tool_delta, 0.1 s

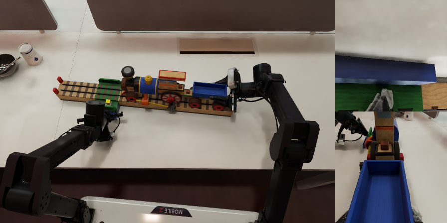R 173 743 446, -96 25 12, 12 0 99, 52. L -267 834 407, -10 71 69, -99 0 -15, 0. Camera 878, 0 90 44, 100 0 0

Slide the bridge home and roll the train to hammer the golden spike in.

R508501527500500499459
